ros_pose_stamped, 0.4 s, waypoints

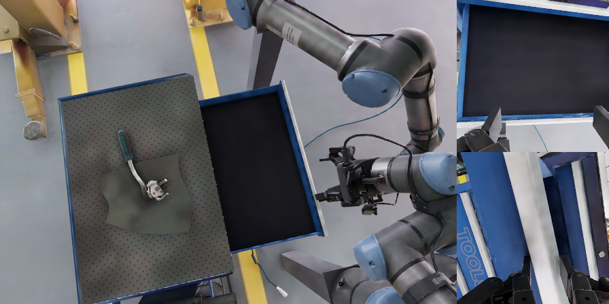R -25 185 -138, 98 0 -19, 19 -21 96, 31. L 36 144 176, 40 -20 -90, 1 -97 22, 88. Camera 314 215 995, -5 -23 -97, -98 21 0
right_pose: {position: {x: -0.0246, y: 0.1850, z: -0.1379}, orientation: {x: 0.602, y: 0.484, z: 0.495, w: 0.399}}
right_gripper: {position: 0.0309}
left_pose: {position: {x: 0.0356, y: 0.1439, z: 0.1756}, orientation: {x: 0.973, y: 0.026, z: 0.201, w: 0.109}}
left_gripper: {position: 0.0876}

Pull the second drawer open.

right_pose: {position: {x: -0.0305, y: 0.1851, z: -0.1378}, orientation: {x: 0.603, y: 0.483, z: 0.496, w: 0.397}}
right_gripper: {position: 0.0287}
left_pose: {position: {x: 0.0355, y: 0.1437, z: 0.1757}, orientation: {x: 0.973, y: 0.025, z: 0.200, w: 0.110}}
